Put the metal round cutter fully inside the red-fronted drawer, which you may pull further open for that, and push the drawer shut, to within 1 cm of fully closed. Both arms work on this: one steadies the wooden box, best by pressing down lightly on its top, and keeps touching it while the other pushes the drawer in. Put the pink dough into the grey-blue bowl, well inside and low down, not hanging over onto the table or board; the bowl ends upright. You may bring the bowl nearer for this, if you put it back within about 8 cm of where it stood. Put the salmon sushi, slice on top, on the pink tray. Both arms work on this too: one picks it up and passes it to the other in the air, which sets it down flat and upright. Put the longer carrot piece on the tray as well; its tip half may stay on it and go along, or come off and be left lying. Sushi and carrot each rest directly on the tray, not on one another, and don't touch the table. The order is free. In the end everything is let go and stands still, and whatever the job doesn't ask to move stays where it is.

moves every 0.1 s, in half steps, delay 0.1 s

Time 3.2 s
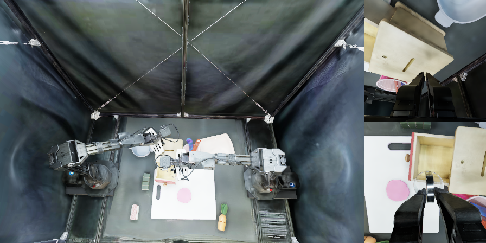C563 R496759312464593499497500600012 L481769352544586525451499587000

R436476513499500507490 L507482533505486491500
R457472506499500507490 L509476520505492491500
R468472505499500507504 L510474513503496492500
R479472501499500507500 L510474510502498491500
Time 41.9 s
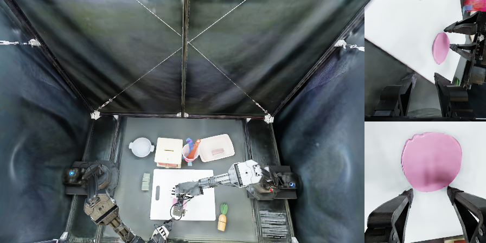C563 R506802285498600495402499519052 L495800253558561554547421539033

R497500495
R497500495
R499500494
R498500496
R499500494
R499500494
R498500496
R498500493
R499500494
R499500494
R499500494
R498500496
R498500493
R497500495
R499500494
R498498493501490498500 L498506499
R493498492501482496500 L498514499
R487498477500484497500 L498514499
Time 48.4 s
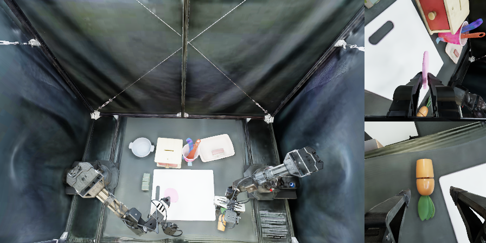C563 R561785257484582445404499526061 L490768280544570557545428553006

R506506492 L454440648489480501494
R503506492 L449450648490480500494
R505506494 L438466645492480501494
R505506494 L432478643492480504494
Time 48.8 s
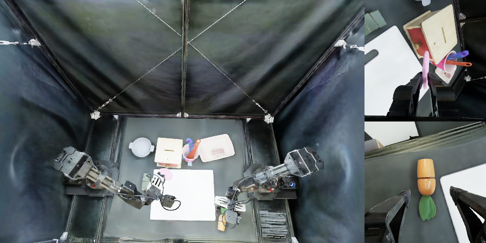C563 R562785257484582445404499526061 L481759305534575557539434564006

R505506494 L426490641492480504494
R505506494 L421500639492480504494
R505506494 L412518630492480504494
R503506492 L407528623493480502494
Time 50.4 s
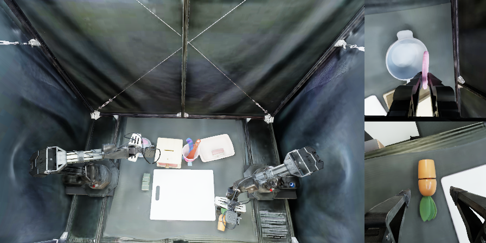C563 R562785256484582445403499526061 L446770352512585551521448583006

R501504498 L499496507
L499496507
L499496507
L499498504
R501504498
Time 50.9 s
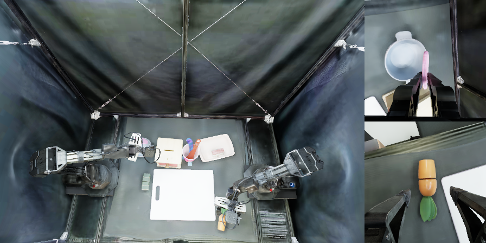C563 R562785256485582445403499526061 L446770353512585551522447582006

hold
hold
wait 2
R499524494498502499493 L500524500
R497546488498504499493 L501546498
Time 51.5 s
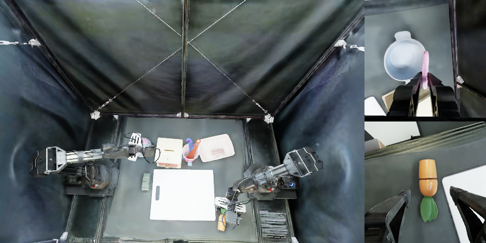C563 R562786256485582444403500526060 L446770353513585552522447582006

R500560487 L502564497
R500562487 L502568497
R501556493 L502560497
R501548498 L502548497
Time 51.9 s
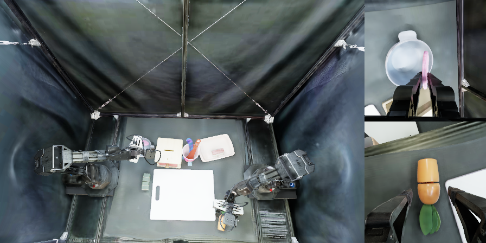C563 R561796253484582444404500527055 L446779353513584552521446582006

R502536501 L500542497
R503524500 L500540497
R503512500500504500475 L500534497
R504506501500502500475 L501526496
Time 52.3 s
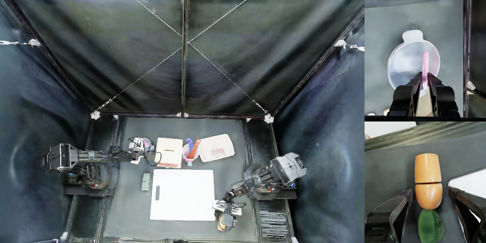C563 R561802253484582445404500528050 L446786354513584552521446581006

R504502501500500500486 L500516497499500502514
R504502501500500500492 L498510496499500502513
R503502502501500498492 L498508496499500502509
R504502501501498498492 L498506496
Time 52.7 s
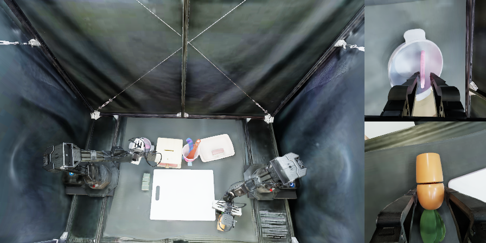C563 R561802253483581445404499529038 L447788354513584552522446581017

R504476501 L494490488
R506454502 L492474478
R497420513499500502490 L492460471
R487400526499504504490 L493452467
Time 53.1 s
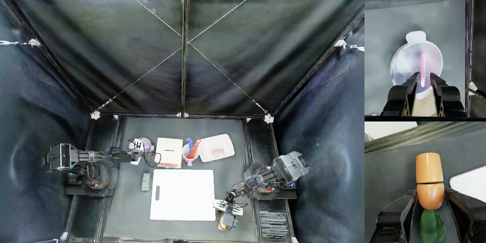C563 R563798254485582445405502530038 L445786352512585552522447582017

R472408567499516507490 L498440468
R462422605501524506490 L499430469
R456438633501534506490 L501412470
R457446644502538504490 L502398471
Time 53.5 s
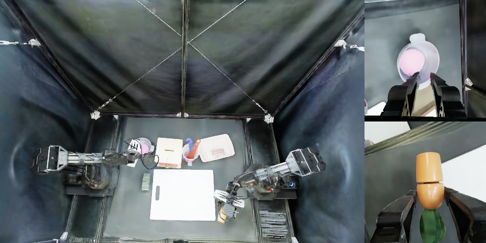C563 R560784266478582447408501539038 L443776347511585552523447582017

R461454648500540503490 L503412474
R467458650500540503490 L503432480
R478464653500540503490 L507454485
R487468655500538503490 L506468489
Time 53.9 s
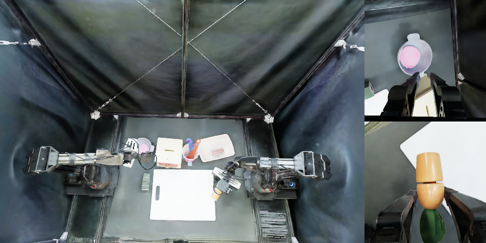C563 R555778292466582453420501560038 L443762343511585552522447582017

R500478658500540503490 L506482492
R510486658502540501490 L508488493
R516498656502540501490 L508492496
R519508656502540501490 L509494495
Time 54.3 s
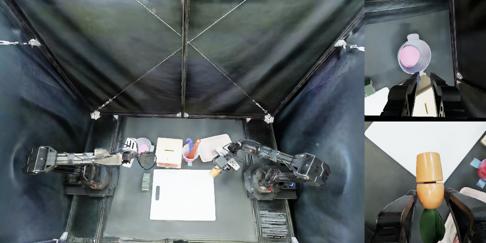C563 R556775318456582463437501578038 L442760343511585552522447582017

R513526654502540501490 L511494496
R505540652503540502490 L511494496
R496550640503538502490 L508494496
R492554629502536501490 L508494496
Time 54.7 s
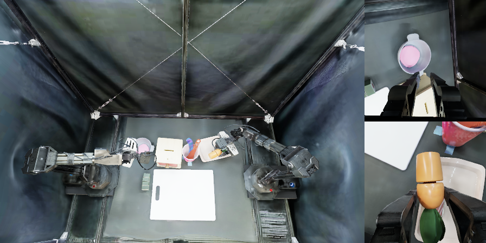C563 R558782344449582475457501590038 L442760343511585552522447582017

R490540599502526501490 L508494496
R493526576503518502490 L508494496
R495512552503512502490 L511494496
R495504539503510502490 L508494496
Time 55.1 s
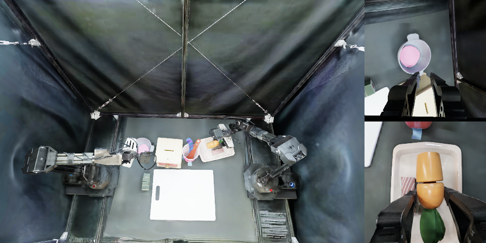C563 R558790359446582482471502596038 L442760343511585552522447582017

R496498525503506502490 L508494496
R498492519505504504490 L511494496
R499492514 L508494496
R500490513 L508494496
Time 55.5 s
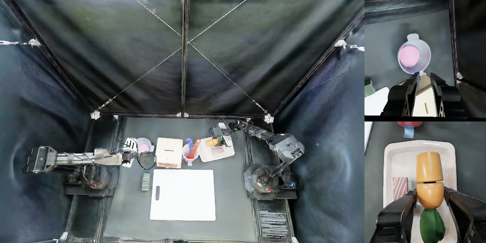C563 R557791361445582484474501597038 L442760343511585552522447582017

R501492511 L511494496
R500490510 L511494496
R500492510 L508494496
R500492510 L508494496
R501490511 L508494496
R501492511 L508494496
R501492508 L508494496
R500492510 L511494496
R500492510 L508494496
R503492510 L511494496
R500490510 L508494496
R502510514 L508494496
R500528516 L511494496
R503536515 L508494496
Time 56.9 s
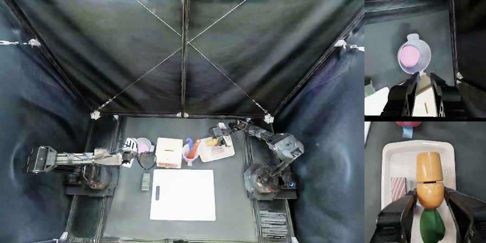C563 R557793362445582485474500596038 L442760343511585552522447582017

R504532511 L508494496
R505528507 L508494496
R503524505 L511494496
R505520504 L508494496
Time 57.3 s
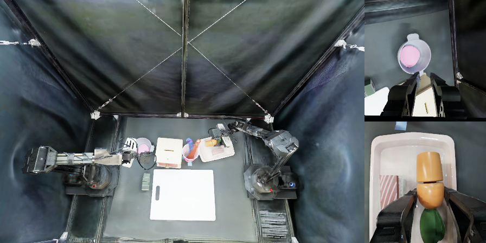C563 R557799363444582485474499596038 L442760343511585552522447582017

R505514504 L508494496
R505506504499502502514 L508494496
R504502501500500500509 L508494496
R506498502500502500505 L508494496
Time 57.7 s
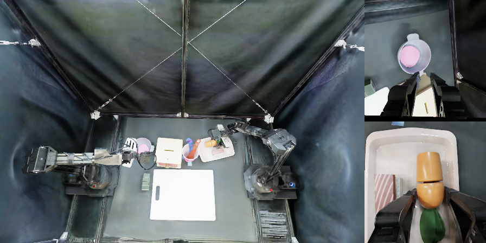C563 R557802363444582485474500597047 L443760343512585552522447582017

R506498502 L508496496
R504476501 L505498497
R504454501
R506428505502500501515
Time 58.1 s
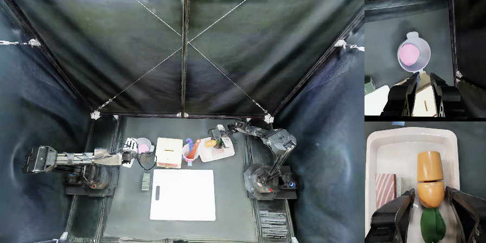C563 R557801363445582485474501597047 L443759342512585552522447582017

R511414509503500502515
R523402519503500502509
R534396522
R534410522
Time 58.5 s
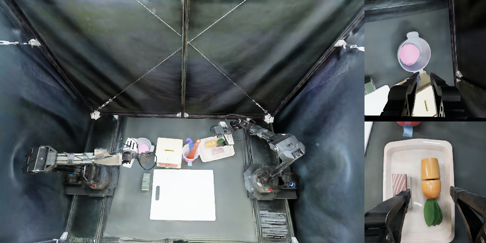C563 R560788363445582483474502597061 L443759342512585552523447582017

R528430520
R519450515
R513462513
R508474512
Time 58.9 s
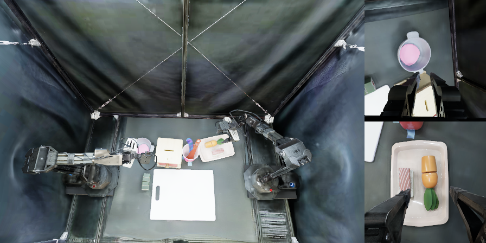C563 R564778364445581483473502596061 L444759342512585552523447582017

R504482511
R501484511
R500484513
R500484513
R501486511
R501486511
R501486511
R503488510
R501486511
R501486511
R501486511
R503486510
R501486511
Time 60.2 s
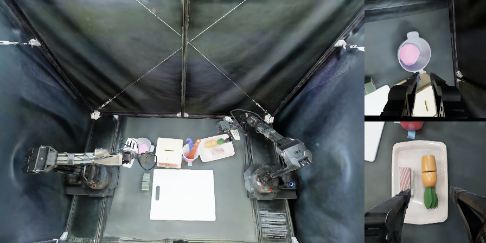C563 R564777364445581483473502596061 L444759342512585552523447582017

R501488508
R501490508
R501490508
R501490508
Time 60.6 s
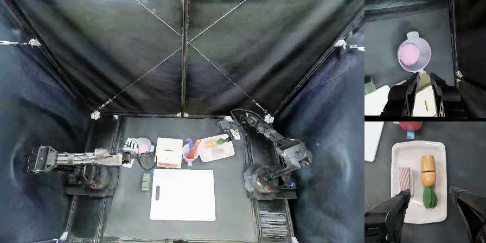C563 R564776364444581483473501596061 L444759342512585552523447582017

R502492507
R502492507
R501490508
R501492506
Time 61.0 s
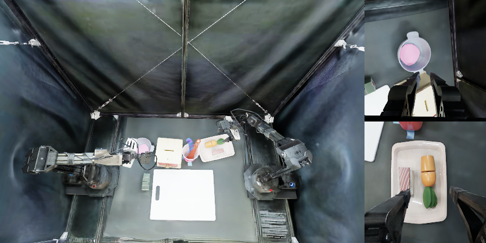C563 R564776365444581484474501596061 L444759342512585552523447582017

R501492506
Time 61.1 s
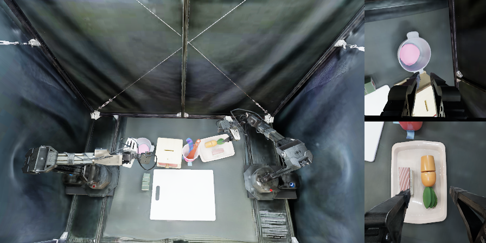C563 R564776365444581484474501596061 L444759342512585552523447582017

done
